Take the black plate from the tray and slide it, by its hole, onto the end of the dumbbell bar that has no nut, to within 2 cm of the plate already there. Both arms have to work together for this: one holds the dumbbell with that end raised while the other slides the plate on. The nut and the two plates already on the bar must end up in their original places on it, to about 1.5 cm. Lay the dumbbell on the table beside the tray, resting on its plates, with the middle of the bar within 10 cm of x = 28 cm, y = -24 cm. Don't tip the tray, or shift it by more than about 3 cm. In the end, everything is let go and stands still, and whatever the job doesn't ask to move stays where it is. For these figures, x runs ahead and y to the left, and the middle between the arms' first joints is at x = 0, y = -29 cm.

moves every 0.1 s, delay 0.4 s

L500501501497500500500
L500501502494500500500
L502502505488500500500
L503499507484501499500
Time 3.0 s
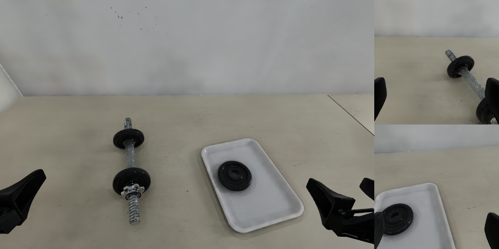C542 R564574293487536593599512509100 L426565292510524597600495491100

L507499511479501497500
L509499513476501495500
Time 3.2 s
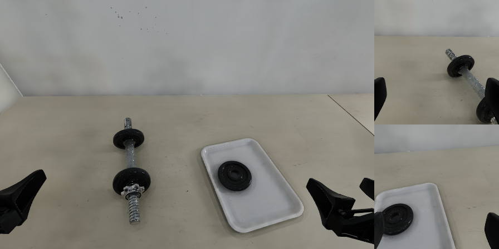C542 R564574293487536593599512509100 L426566292509526596600495492100

L513500516476500491500
L516500518476499488500
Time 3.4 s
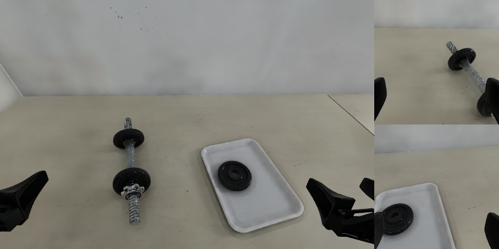C542 R564574293487536593599512509100 L426567293509533594600495492100

L519501520476498486500
L521501522476498486500
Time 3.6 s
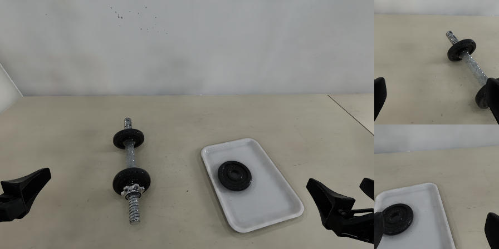C542 R564574293487536593599512509100 L427568294510545589599494492100

L523504526475497487500
L524506530475497488500
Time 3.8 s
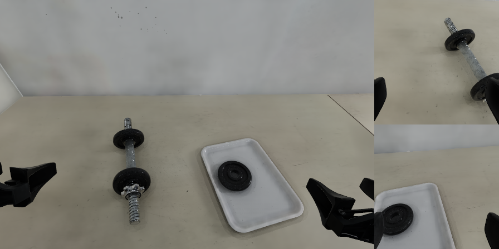C542 R564574293487536593599512509100 L428568297512556582599489493100

L525510534474497490500
L525513537474498490500
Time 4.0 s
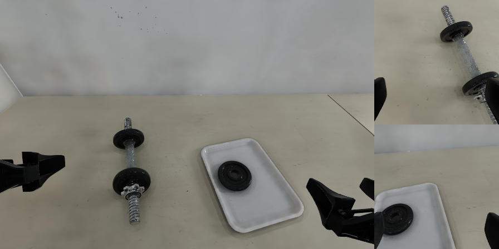C542 R564574293487536593599512509100 L431568300515566573598481497100

L527519540474497491500
L528523542473497491500
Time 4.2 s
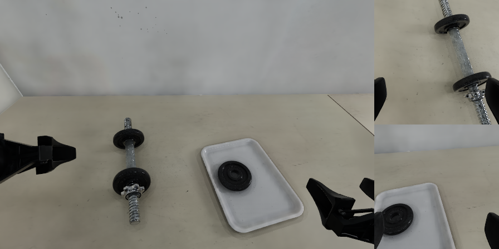C542 R564574293487536593599512509100 L434569304519575563597475501100

L528526540476497492500
L527528537478497493500
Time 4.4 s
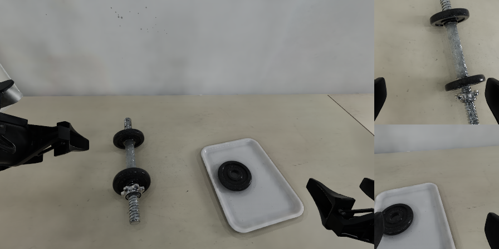C542 R564574293487536593599512509099 L438572310522583551595471507100

L524527529482498494500
L521524524485498495500
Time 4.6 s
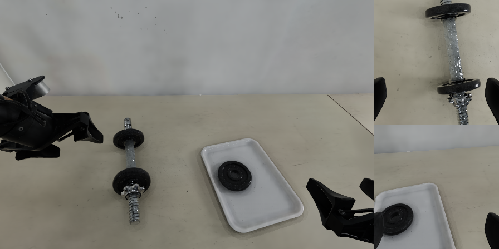C542 R564574293487536593599512509100 L441576317525589538594468513100

L515516516489499496500
L512510511492499497500
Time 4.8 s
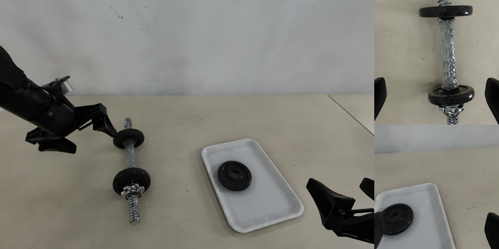C542 R564574293487536593599512509100 L445581324528593526593467519100

L508504505496499498500
L506501502
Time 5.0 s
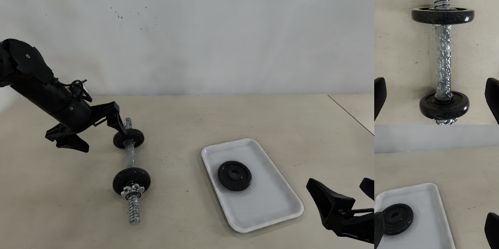C542 R564574293487536593599512509099 L448586329530594517591467523100

L505499500
L505498501
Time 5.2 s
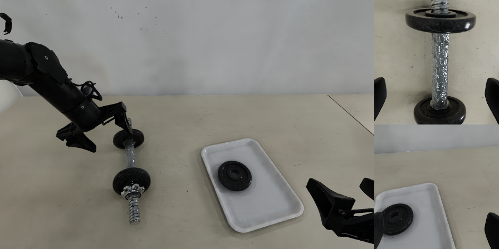C542 R564574293487536593599512509100 L450589332531594512591467526100

L505498501
L504499500
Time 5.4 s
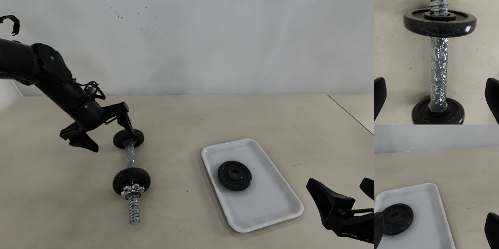C542 R564574293487536593599512509099 L451590333531594510591467527100

L502499500
hold
hold
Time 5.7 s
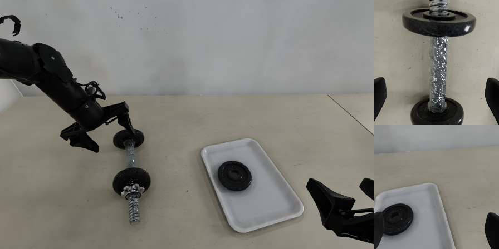C542 R564574293487536593599512509099 L451590333531594510590467527100

hold
L503507498500500500480
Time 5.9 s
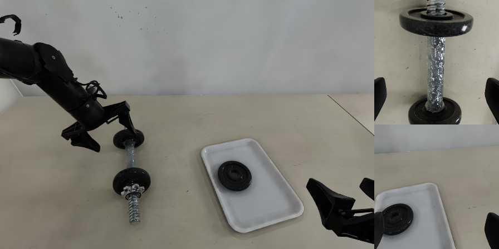C542 R564574293487536593599512509100 L452589333532594510590466527100

L506514495500500500480
L510526493500501500478
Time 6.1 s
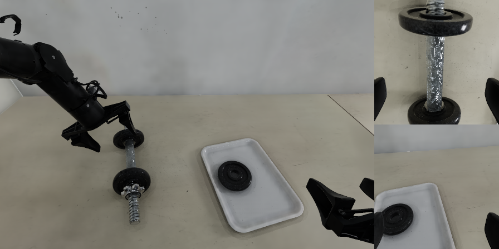C542 R564574293487536593599512509100 L452589333532594510590466527100

L512534492500500500487
L513539496501500500481
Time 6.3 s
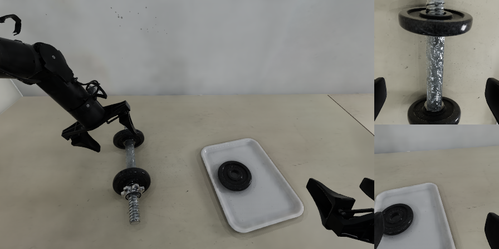C542 R564574293487536593599512509099 L452589333532594510590466527095

L513539498501501501486
L510533501502501501487
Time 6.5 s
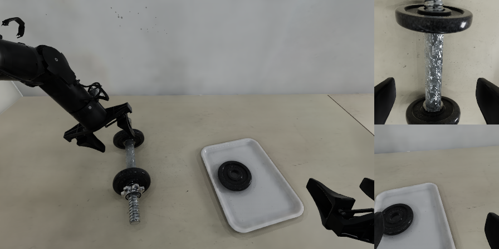C542 R564574293487536593599512509100 L453591332533594509590466527078

L507528502502501501493
L504519502501500500494
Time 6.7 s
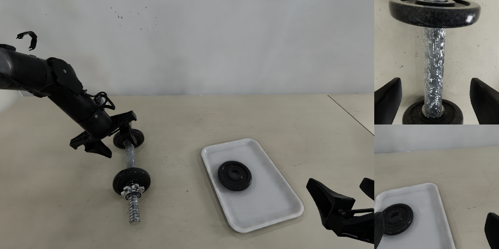C542 R564574293487536593599512509100 L456597330533594508590466528066

L502514501
L500508500501501501460
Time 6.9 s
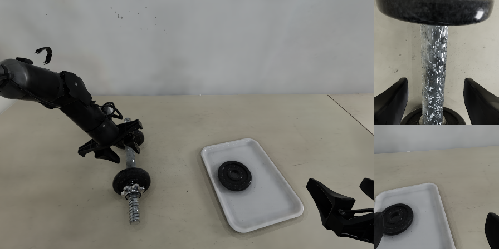C542 R564574293487536593599512509100 L458603330533594508590466528054

L499505500501501501460
L499503499501501501468
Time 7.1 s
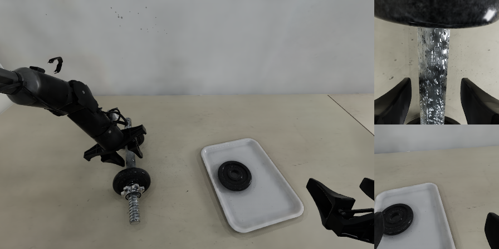C542 R564574293487536593599512509100 L459607330533594508590466528049

L499502500502501501477
L499502500502501501477
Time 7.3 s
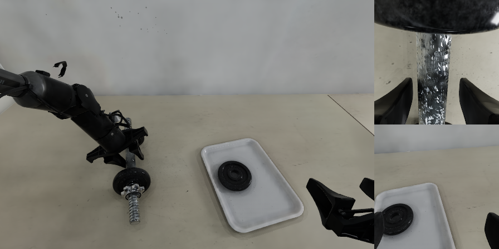C542 R564574293487536593599512509099 L460609331533594508590466528040

L499502500501501501477
L501495498502501501490
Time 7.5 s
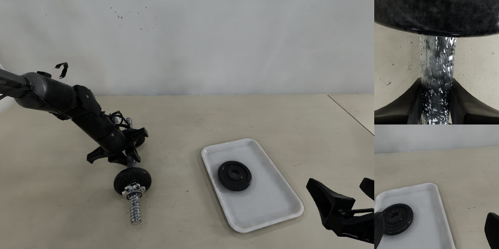C542 R564574293487536593599512509099 L460609331533594508590466528024

L503487495
L506473491503504502490
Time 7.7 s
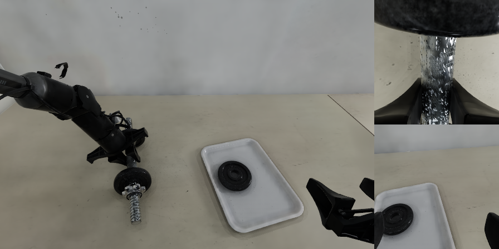C542 R564574293487536593599512509099 L460609331533594508590466528025

L508459488505507502490
L511457488505514503490
L514455491506519503490
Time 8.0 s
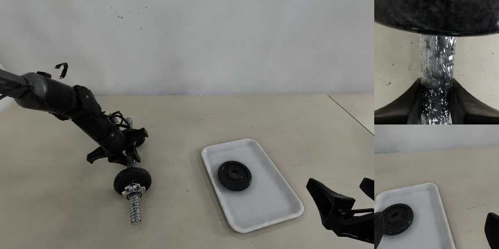C542 R564574293487536593599512509099 L460609330532594509590467528025

L516456499508523502490
L518456506510524500490
